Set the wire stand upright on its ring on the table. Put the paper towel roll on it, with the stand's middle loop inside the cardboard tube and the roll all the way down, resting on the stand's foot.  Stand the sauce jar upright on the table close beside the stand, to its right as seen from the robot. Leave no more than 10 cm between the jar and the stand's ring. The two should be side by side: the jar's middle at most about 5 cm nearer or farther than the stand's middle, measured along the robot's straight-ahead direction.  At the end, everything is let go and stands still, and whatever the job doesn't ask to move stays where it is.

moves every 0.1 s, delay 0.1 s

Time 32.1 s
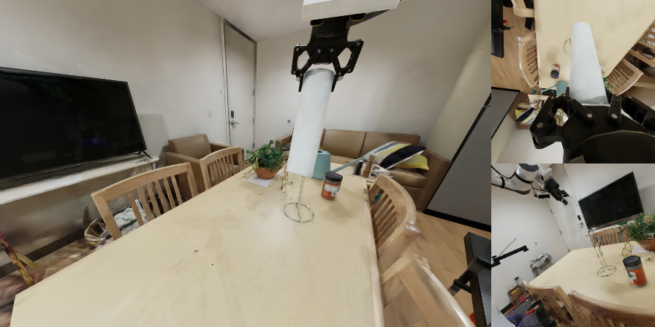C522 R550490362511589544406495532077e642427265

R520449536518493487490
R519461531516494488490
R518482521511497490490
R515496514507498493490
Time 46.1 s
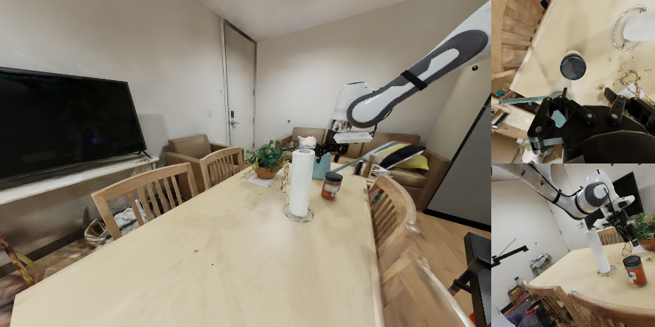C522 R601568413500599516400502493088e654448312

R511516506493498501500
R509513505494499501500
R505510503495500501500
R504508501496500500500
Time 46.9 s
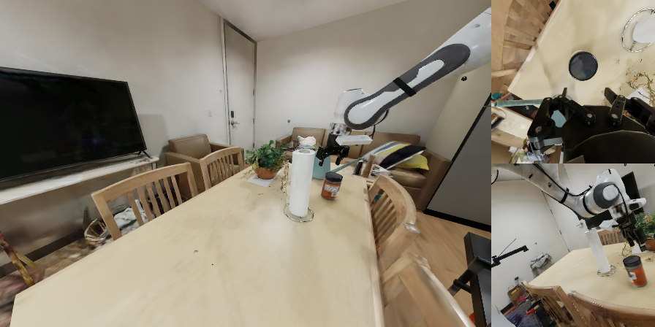C522 R607573415500600509401501489088e656453316

R505508501496500501500
R502507500497501501500
R501505499497501501500
R500504498497501501500
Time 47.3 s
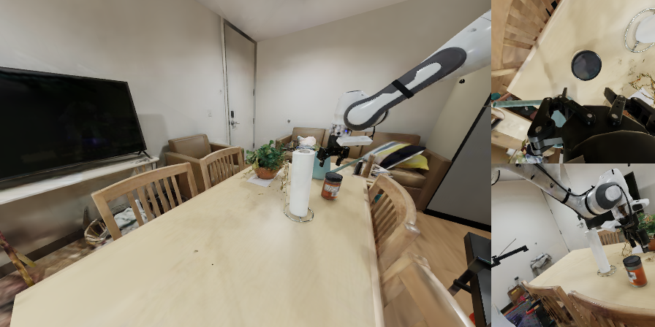C522 R608575416500600508401501489088e657454317

R500503498
R500503498
R500503499
R500502500
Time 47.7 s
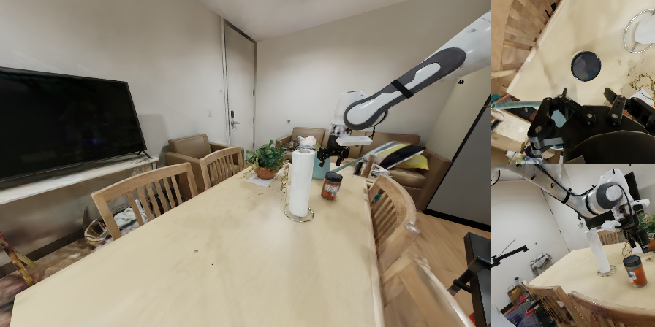C522 R608575416500600507401500489088e657455317

hold
hold
hold
hold
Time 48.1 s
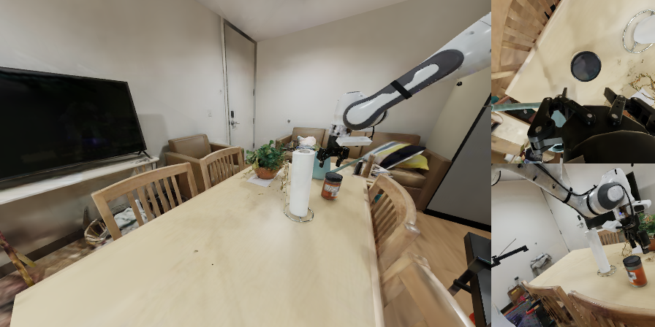C522 R608576416499600505401499490088e658456318

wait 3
R501503499
R501506498
R501515496
R501523494
R501529493
R501533492
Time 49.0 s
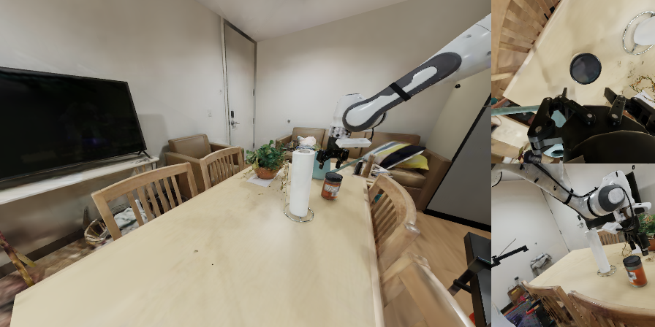C522 R608579415498600504401499490088e658457319

R502530490503499499500
R502526488503500498500
R502518486503500498500
R503512485504501498500
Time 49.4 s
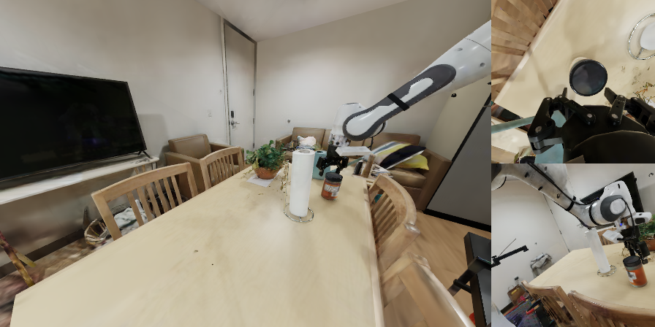C522 R608587412498600502401498488088e658460321

R503507487504501498500
R504505487504502498500
R505502487504502498500
R506500487504502498500
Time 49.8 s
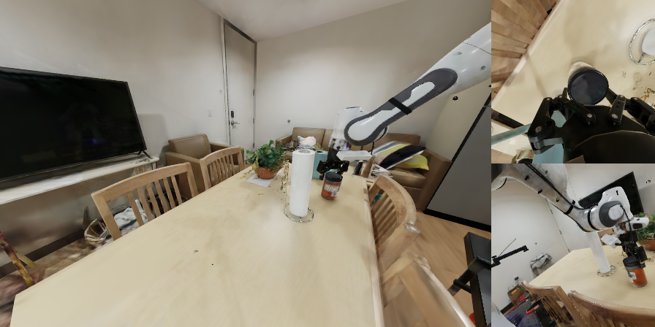C522 R607590408497600502401498487088e658460321

R507499487504502497500
R507498488504502497500
R507497489504502497500
R506497491504502498500
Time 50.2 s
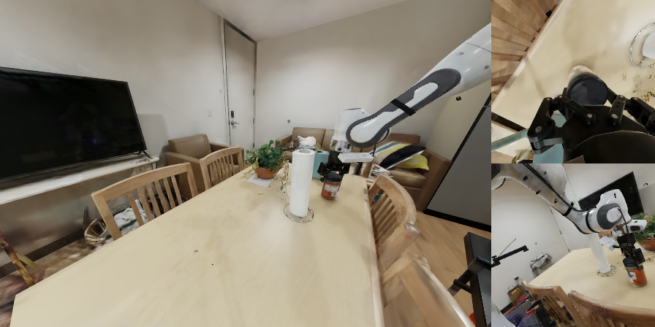C522 R607592406498600502401498487088e658459321

R506496493504502498500
R506496495504502498500
R506496496504502498500
R505496496504502498460
